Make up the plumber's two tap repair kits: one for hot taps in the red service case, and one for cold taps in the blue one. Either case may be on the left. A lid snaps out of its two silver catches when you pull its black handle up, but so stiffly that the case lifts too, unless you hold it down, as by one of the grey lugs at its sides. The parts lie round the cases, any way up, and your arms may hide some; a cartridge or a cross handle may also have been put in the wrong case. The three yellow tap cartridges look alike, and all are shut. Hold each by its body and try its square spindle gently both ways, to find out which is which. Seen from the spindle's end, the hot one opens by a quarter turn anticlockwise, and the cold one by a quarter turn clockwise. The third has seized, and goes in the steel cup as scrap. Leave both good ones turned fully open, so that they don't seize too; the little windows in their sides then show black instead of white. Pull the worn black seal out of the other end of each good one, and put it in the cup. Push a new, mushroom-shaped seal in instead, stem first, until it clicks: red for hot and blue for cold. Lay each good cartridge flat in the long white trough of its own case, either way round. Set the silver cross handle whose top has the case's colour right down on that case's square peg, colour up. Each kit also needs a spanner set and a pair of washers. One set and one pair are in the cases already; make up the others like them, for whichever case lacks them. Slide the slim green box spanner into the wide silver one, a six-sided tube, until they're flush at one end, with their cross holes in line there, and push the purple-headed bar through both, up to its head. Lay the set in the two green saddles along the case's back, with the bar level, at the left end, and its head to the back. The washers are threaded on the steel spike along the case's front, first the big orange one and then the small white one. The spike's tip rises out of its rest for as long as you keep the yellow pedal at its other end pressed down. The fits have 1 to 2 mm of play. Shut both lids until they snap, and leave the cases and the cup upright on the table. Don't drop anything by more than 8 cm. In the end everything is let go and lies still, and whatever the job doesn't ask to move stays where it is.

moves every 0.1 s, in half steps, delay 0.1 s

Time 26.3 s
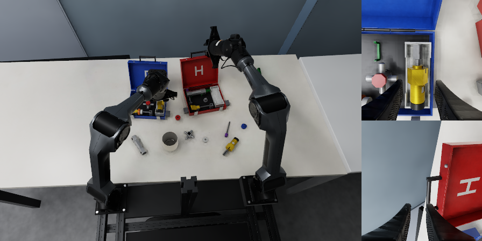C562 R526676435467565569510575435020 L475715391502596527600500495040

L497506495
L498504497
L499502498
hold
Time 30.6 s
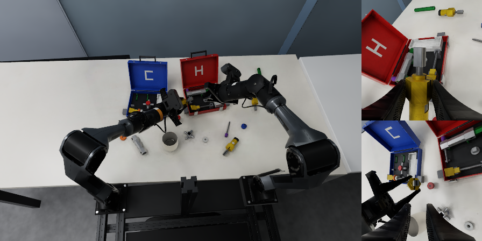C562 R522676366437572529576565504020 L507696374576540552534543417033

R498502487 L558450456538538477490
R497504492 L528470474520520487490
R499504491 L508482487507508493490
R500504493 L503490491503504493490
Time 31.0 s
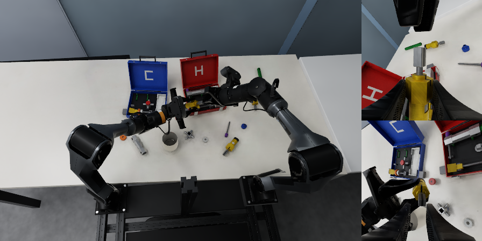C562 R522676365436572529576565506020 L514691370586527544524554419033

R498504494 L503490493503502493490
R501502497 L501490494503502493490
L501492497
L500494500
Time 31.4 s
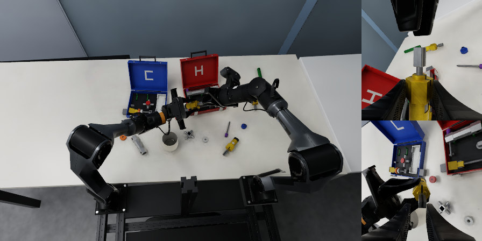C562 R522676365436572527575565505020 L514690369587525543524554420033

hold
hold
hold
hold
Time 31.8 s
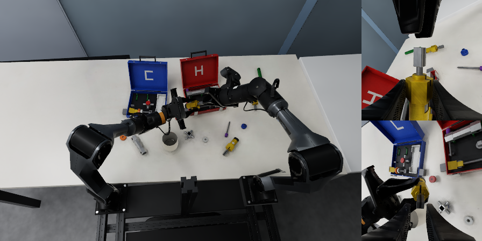C562 R522676365436572527575565505020 L514689369587524543525554420033

R489518505
R478532507501502502500
R472540512
R471538515
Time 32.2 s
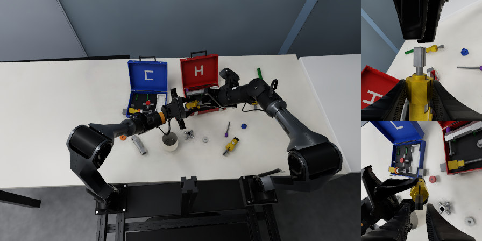C562 R520680365435571527575566505020 L514689369587524543525554420033

R481522515
R491512511
R494506506
R496506505
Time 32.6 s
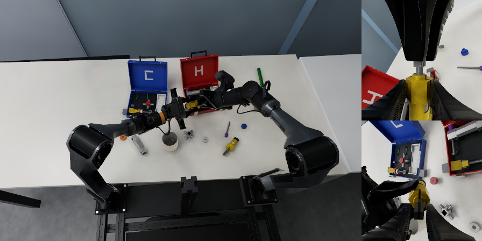C562 R518682366435571527575566505020 L514689369587524543525554420033

R496506505
R499506506
R498504504
hold
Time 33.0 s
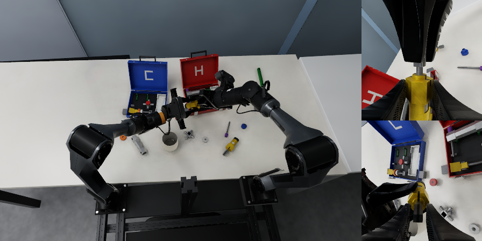C562 R518682367436571528575566505020 L514689369587524543525554420032

hold
R500502500500500500495
R500500500500500500495
R500500500500500500492
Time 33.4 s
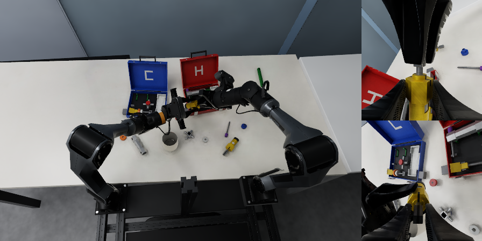C562 R518683367436571528575566505016 L514689369587524543525554420032

R500500500500500500494
R500500500500500500495
R500500500500500500495
R500500500500500500495
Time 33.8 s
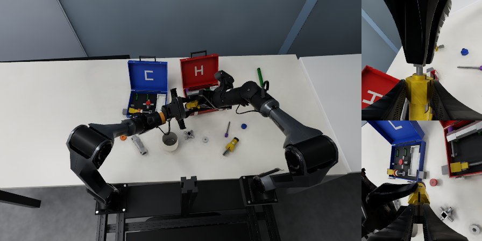C562 R517683367436571528575566505011 L514689369587524543525554420033

R500500500500500500495
R500500500514482493506
R503500501529466485500
R502500499541454482500
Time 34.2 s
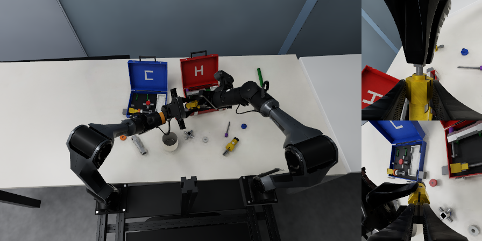C562 R517683367436571528576563514011 L514690369587524543525554420033

R500500500544450480500
R502500499532464486500
R502500499516480492500
R502500499505492497500
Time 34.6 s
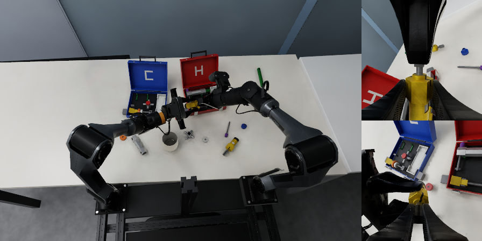C562 R517683366436571528575552541011 L514690369587524543525554420033

hold
hold
R502500499524472489500
R502500499548446478500
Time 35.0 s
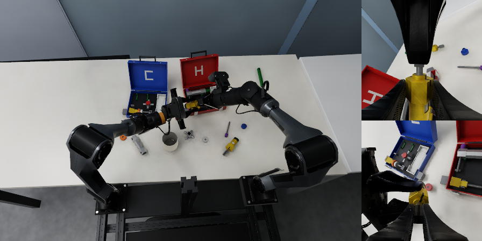C562 R517683366436571528574549546011 L514690369587524543525554420033

R503500501565428471500
R503500501570422468500
R503500501571420466500
R503500501571420466500
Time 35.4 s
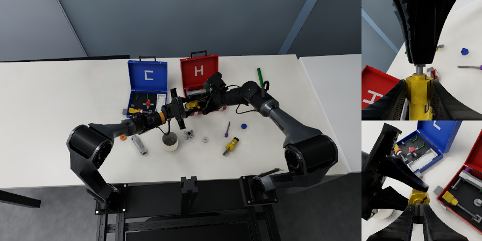C562 R517683366436572527550513585011 L514690369587524543525554420033

R504500502571420466500
R504500502571420466500
R502498503548446478500
R503498505525472488500
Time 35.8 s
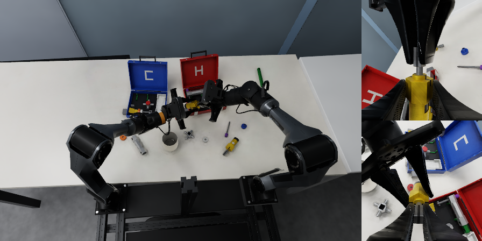C562 R517683366436572527510474596011 L514690369587524543525554420033

R505498504511488495500
R504498502509492496500
R505498504508492497500
R505498504507494496500
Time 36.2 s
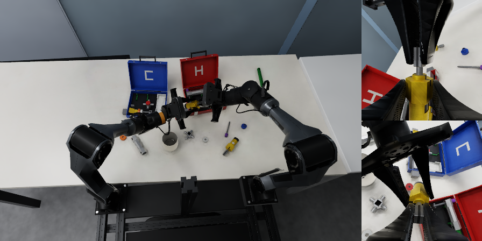C562 R517683366436572527507471596012 L514690369587524543525554420033

R504498502505496497500
R504498502505498497506
R502498503
R502498503
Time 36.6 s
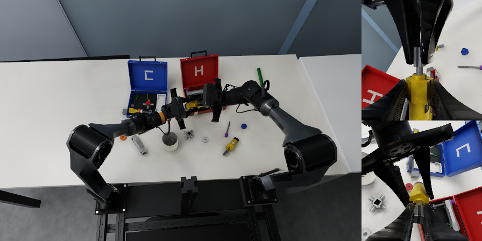C562 R517683366436572527506470595012 L514690369587524543525554420033

hold
hold
hold
R501500502500500500514
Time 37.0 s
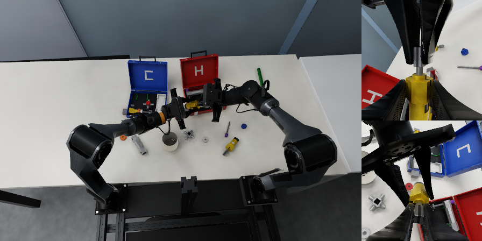C562 R517683366436572526505469595012 L514690369587524543525554419033

R501500502500500500511
R498498501497504502505
R494494499494506506500
R494496499494506506500
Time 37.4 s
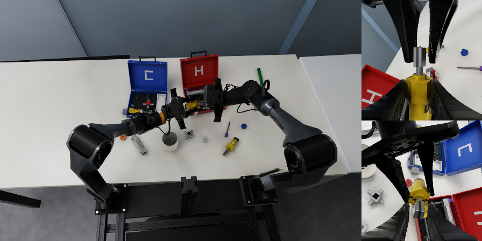C562 R519684366438573527501467594023 L514690369587524543525553419033

R494496499496504505500
R509478492496502505500
R526462485
R524466486 L484502498463480489490
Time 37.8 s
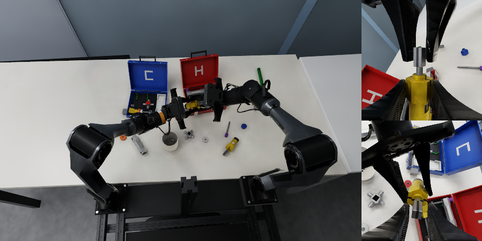C562 R520682366437572527505469595023 L514690369587524543525554419033

R514478486 L472504497428460476490
R505494489 L461508500399444462490
R503498493 L460514501391438456490
R503498493 L460518501389436449490
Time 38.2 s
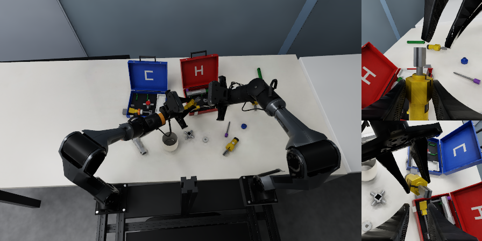C562 R521679365436572527505469595023 L510688369579530553552511415033

R503496493 L461518500391434446490
R507486488498508504500 L466516499393434442490
R512474485495518511500 L468508500397432439490
R487484485474542530500 L470506498400432437490
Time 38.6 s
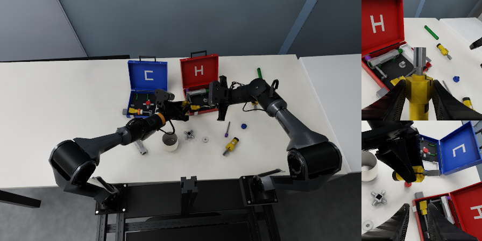C562 R522676364436571529509469595023 L503691370568541561573450453033

R462502482454560543500 L471506496403430438490
R430520489436570552500 L472506495403428438490
R412528494428572554500 L471506493403428438490
R412532499434562545517 L469508494405426438490
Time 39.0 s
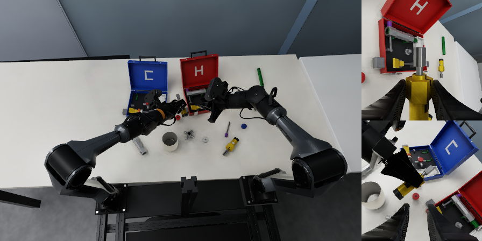C562 R513676361429563533544503590023 L499691370558552562554418518033

R420538499440552536517 L467508493407424440490
R451532499461532521509 L466510492407422440490
R478524503480518509500 L463510489405422441490
R495520503491508501500 L475510488434448463490
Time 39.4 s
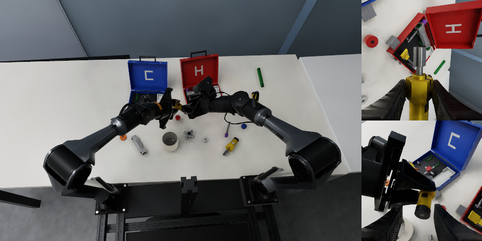C562 R503678361426559532558532575040 L493691370550564558505430572033

R499520503494504499500 L489510488463476481490
R500518500 L499512491485494496490
R500518500 L500510493491500501490
R500516500 L500510493494500502490
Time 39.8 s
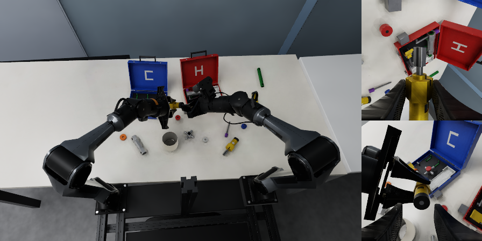C562 R503679361427559533559533573040 L492691369549567556491440580033

R501512502 L500510493494500502490
R500506500 L499510496
L501508497
L499506498
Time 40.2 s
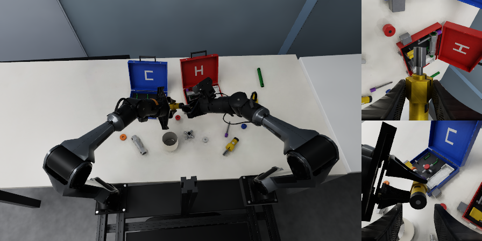C562 R503681362427560533560533573040 L492692369549568554491443581033

hold
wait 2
R489510505
R475522510499498503500
R470526513
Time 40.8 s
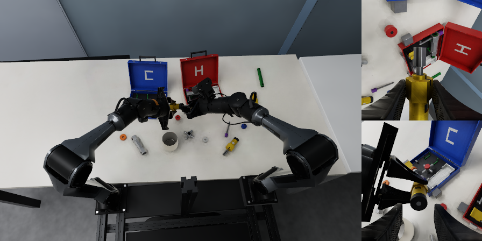C562 R501683362427560532560533573040 L492693369549569554491443582033

R471522515
R481510511
R488498508
R494490506
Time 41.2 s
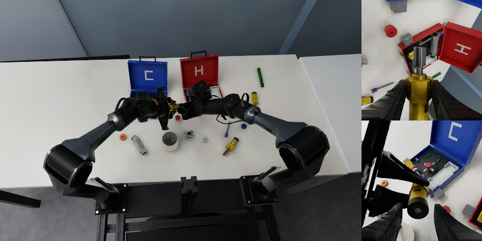C562 R498687363427560531559534573040 L492693369549569554491443581033

R494488506
R494488506504500502491
R496488505504500502491
R496490505503500501495
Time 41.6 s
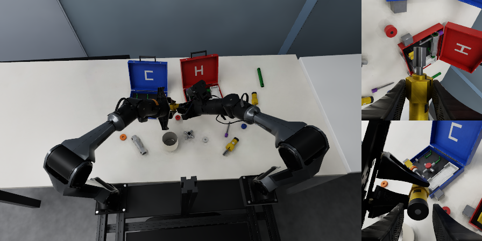C562 R498686363427560532559534573032 L492693369549569554491443581033

R498492504
R499496503
hold
R502502499500500500479
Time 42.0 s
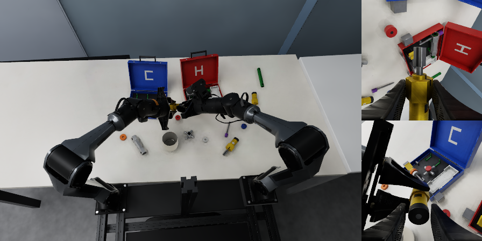C562 R498685364426559532559534573032 L492693369549569554491443581033

R502502499500500500479
R502502499500500500488
R501502497500500500488
R501502497500500500488
R508496497
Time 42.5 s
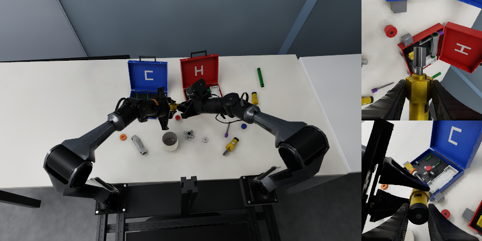C562 R498685364426559532559533573024 L492693369549569554491443581033

R516490494
R520484491
R525480490
R527480489
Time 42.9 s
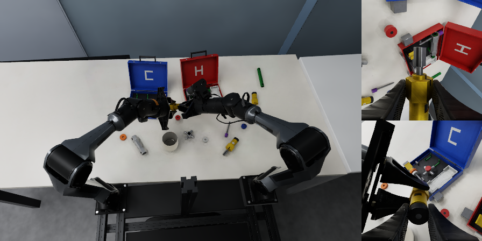C562 R499684363427559533559533573024 L491693369549569554491443581033

R525482488
R517488486
R511494488
R505498489
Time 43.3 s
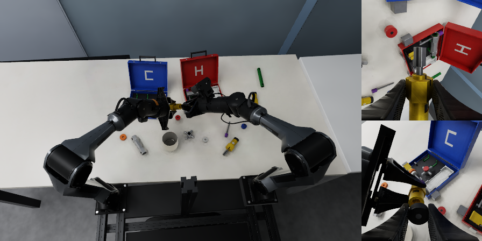C562 R502682363427559534560532573024 L491693369549569554491443581033

R506498491
R504498492
R504498492
R503498493
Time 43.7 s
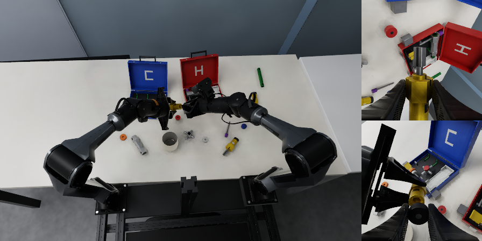C562 R502682362427559533560533573024 L491693369549569554491443581033

R502498496
hold
hold
hold
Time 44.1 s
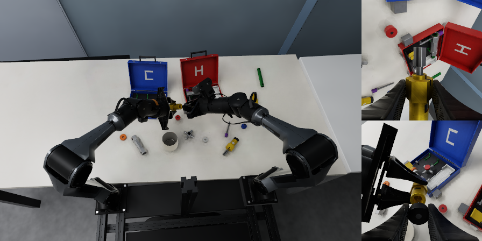C562 R503681362426559533559533573024 L491693369549569554491443581033

hold
R511494488499498498490 L469492490502494499490
R525486476497496495490 L437486478503488498490
R508510454484484477490 L403476467507480496490
R486540437472470459490 L388468462511474495490
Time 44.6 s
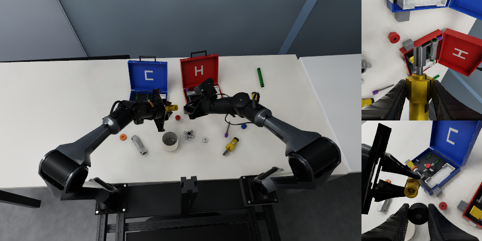C562 R505680359428562529559534574024 L483692366546568557486442580033

R461564435471464440490 L381466459514470493490
R445582436474462429490 L377468457516468492490
R435592443485468421490 L378470459519464492490
R434594448497472420490 L381470459522462493490
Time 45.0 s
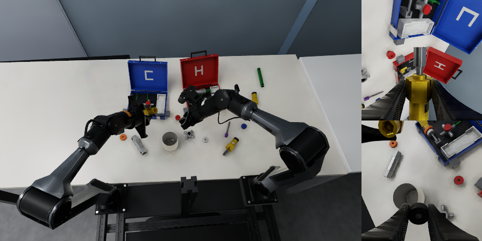C562 R497692347452588503552525581024 L462686359536561571470436571033

R441584455508478430490 L399472464522464493490
R450574461514482442490 L412474470520468494490
R468546478513490465490 L450482483512480497490
R483522492509496484490 L478488493508490497490
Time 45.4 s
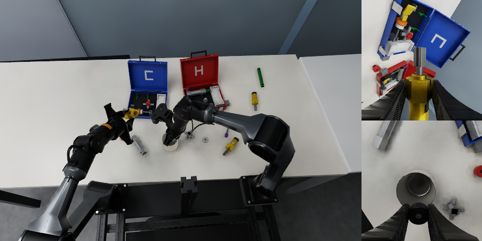C562 R489704339486599503547504588024 L446683353523552582457430556033

R489506502 L496492498
R488502503 L498494501
R488502501 L501494502
R488504501 L501494502
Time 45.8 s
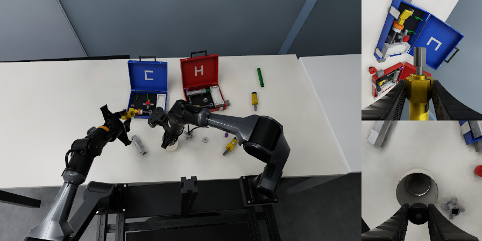C562 R489705339487599505547501588024 L446683353523551583455430556033

R491504501 L498494501
R493502500 L501496502
R496500501 L500498500
hold
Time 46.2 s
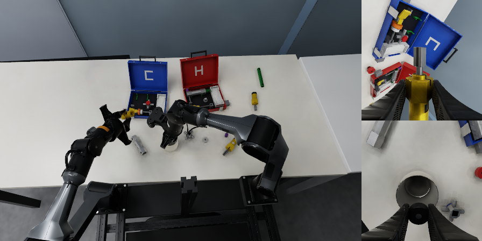C562 R488705340488599505547501588024 L446682353522551583455430555033

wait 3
R492518503
R486536504
R484546506
R489546505
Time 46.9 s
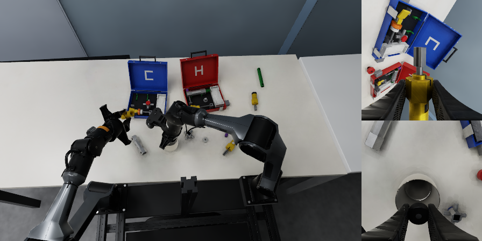C562 R487709340487599505547501588024 L446682353523550583455429555033

R497532502
R502520499
R505510497498500501514
R505508497497500499507
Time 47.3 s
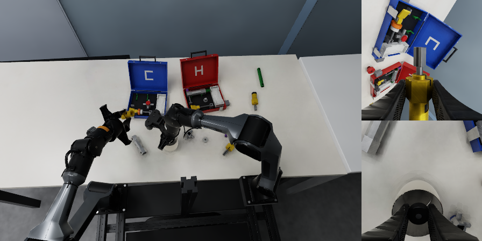C562 R485712341487599506547501588027 L446682353523550583455429555033

R507508496
R506506494
R504506495
R502504496
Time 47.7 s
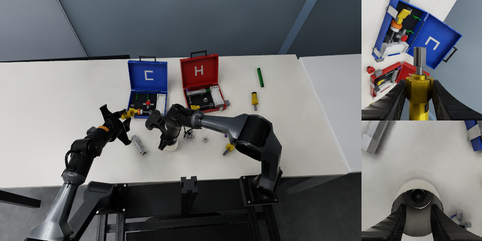C562 R486713341487599505547501589031 L446682353523550583455429555033

hold
hold
hold
hold
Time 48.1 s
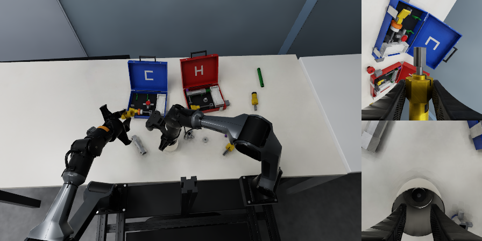C562 R486713340487599505546502589031 L446682353523550583455429555033

hold
R504474499
R508450497
R517414525508504512500
R523384552515508526500
R527432598517516525500
R532494626513520520500
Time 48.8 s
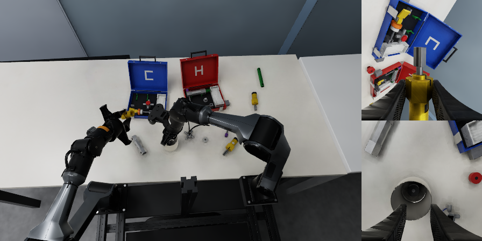C562 R489700347478597511549501587031 L446682353523550583455429555033

R533556632506520508500
R530590627501518502500
R524594604499514498514
R514580589499512498514
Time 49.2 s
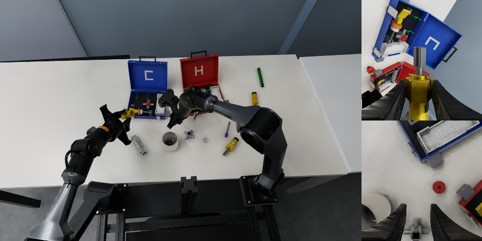C562 R495714366479597513558502581037 L446682353523550583455429555033

R503540558503508501507
R497510536
R495494518
R496488515
